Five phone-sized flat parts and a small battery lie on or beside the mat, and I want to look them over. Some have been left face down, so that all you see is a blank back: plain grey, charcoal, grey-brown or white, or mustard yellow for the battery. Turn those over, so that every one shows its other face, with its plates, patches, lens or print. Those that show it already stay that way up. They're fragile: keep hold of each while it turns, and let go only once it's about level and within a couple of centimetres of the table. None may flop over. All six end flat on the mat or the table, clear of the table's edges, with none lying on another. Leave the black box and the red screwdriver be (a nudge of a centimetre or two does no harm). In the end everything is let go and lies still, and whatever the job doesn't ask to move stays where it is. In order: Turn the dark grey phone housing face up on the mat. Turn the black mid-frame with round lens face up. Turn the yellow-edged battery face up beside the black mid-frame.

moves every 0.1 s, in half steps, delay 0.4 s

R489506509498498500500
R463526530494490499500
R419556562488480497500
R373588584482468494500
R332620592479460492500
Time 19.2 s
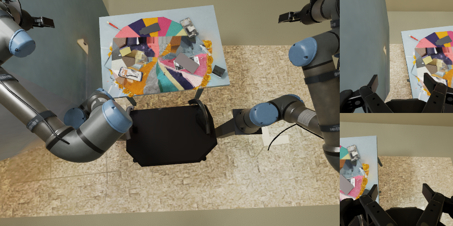C577 R632676388499587549600499503088 L365675387500588548600500501087

R301652584475454491500
R278680564473450489500
R267700535471446487500
R269712501471446485500
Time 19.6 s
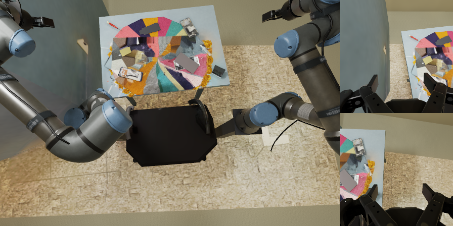C577 R611690401494592540598497521088 L365675387500588548600500501087

R284718470472448483500
R309712442476452483500
R342696428477456486500
R379666423481464488500
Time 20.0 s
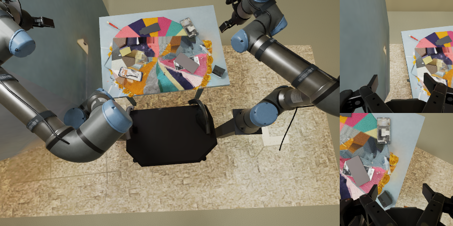C577 R570725410491598520585497552088 L365675387500588548600500501087

R416628435485472490500
R452580455493484493500
R480536480496492498500
R496508496
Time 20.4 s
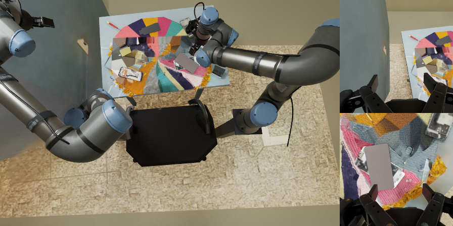C577 R539762398498600504567499575088 L365675387500588548600500501087

hold
hold
hold
L504504502500498498500
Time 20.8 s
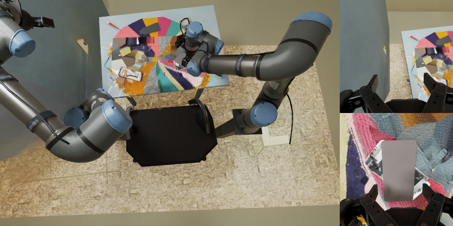C577 R533772392500600500561500579088 L365675387500588548600500501087

L515516508499496492500
L533532513498492484500
L552548519494488475500
L568560521491484469500
L582570520488482463500
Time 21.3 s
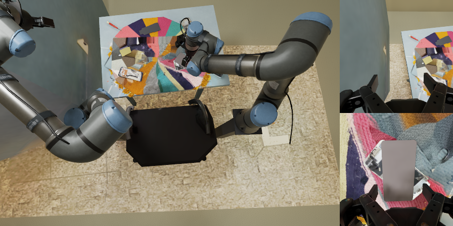C577 R533772393500600500561500579088 L366676387500588548600499502087

L591578515484478460500
L599582510480476462500
L604582504478476464500
L603578496475478465500
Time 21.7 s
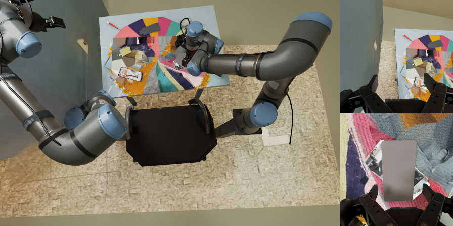C577 R533772393500600500561500579088 L377686390513589544597480512087

L598574490475478467500
L588566485475480473500
L576556484478484478500
L556542486482488484500
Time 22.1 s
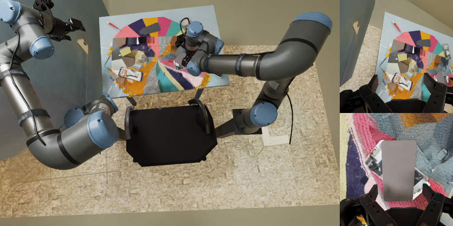C577 R533772393500600500561500579088 L396701391528589535587461530087

L535526489489492491500
L515510495494496497500
L504502498
hold
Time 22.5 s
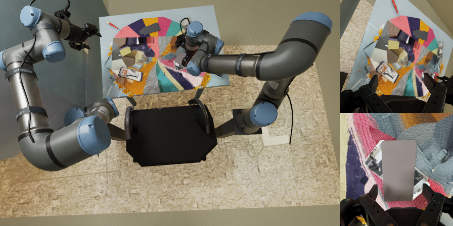C577 R533772393500600500561500579088 L410712389538589526576454545087

hold
hold
R498512500 L510508501500498498500
R498524500 L520516500499498494500
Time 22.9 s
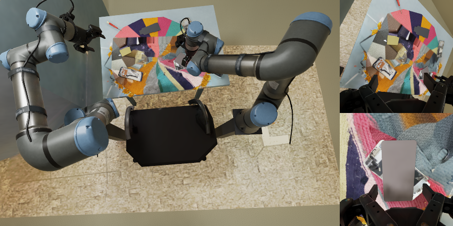C577 R533772393500600500561500579088 L412713388539589524575454548087

R498532498500502500500 L526522501497496494500
R500532498 L526522501497496494500
R498532498 L526522501497496494500
R498526498 L522518500497496494500
R500526498 L520516500495496493500
R500528498 L522518500495494491500
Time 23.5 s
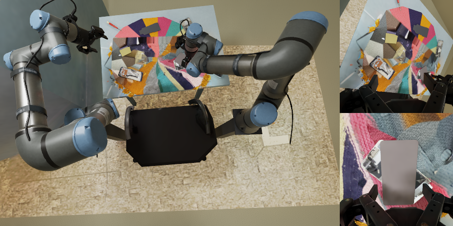C577 R532776393500600500561500579088 L416716388541588524572452550087

R502522498 L524520500493492489500
R502510498 L524520500493492487500
L524520500493492487500
L524520500493492487500
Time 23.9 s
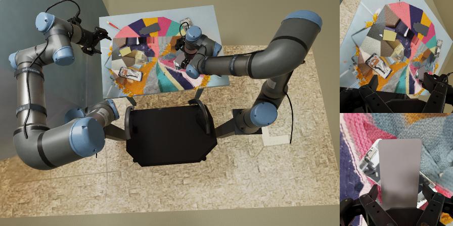C577 R532781393500600500561500579088 L420719388545587523569450553087

L524520500493492489500
L524520500493492489500
L524520500493492489500
L524520500493492487500
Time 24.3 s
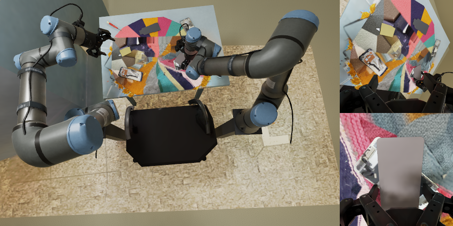C577 R532782393500600500561500579088 L424723389550584522561448559087

R498498500500502500484 L524520500493492487500
R498498500500502500484 L526520501493492489500
R492490499500502500485 L526520501493492489500
R484482500500500500493 L526520501493492489500
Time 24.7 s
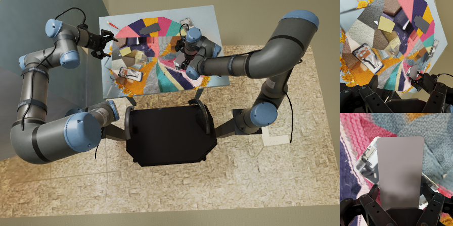C577 R532783392500600500561500579088 L429726389555581521555446564087

R478474500500500500493 L524520500493492487500
R478472502500500500493 L526520501493492487500
R480472500 L526522499493492487500
R480476500 L524518498495494489500
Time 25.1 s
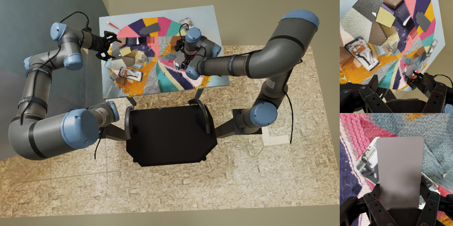C577 R531781392500600500562500578079 L433730389560578521547445569087

R478480500 L522518500495494489500
R474482501 L522518500493492489500
R470482501 L524520500493492489500
R470484499 L526518501493492489500
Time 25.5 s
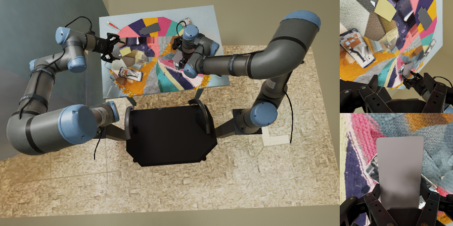C577 R528777392500600500562500578079 L438733389564574521539445574087

R472486499 L526520501493492487500
R474486499 L524518500493492487500
R472486501496506502490 L524518500493492489500
R470486499492510503490 L524518500493494489500
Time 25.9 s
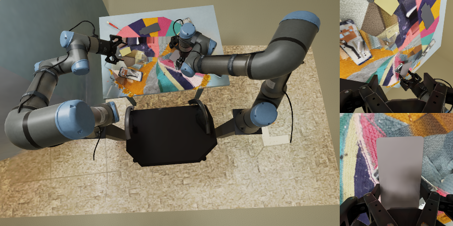C577 R523773392500600500562500578079 L442736389568570521532445577087

R470488499489514505490 L524520500493492489500
R472488499483522508490 L524520500493492487500
R470488499477530510490 L526518501493492489500
R470488499471534511490 L526518501493494487500
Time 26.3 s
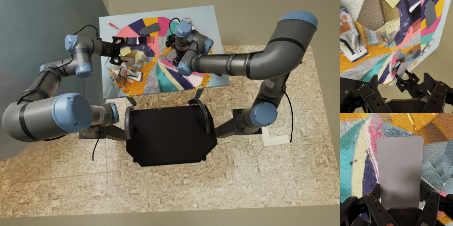C577 R517770392499600497564503577079 L446740390572566522524447581087

R470488499471534511490 L524518500493492489500
R470488499473534511490 L524518500493492487500
R470488499473534511490 L524518500493492489500
R470488499473534511490 L524518500493492489500
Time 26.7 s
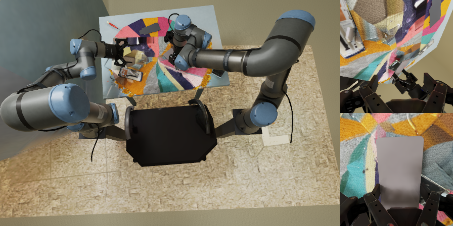C577 R512768392492599485575516564079 L451743390576561523516449584087

R470488501473536513490 L524518498493492489500
R468488501473536513490 L526518499493492487500
R470488501473534511490 L526518501493494487500
R470488501471534511490 L526518501493492489500
